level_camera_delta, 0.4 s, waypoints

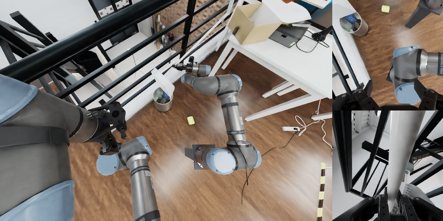R 67 712 675, -99 2 15, 8 91 41, 21. L -196 400 43, 0 100 0, 39 0 -92, 87. Camera 1322, 0 94 33, 100 0 0

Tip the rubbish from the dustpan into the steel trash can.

R535508543511511487479 L500500500
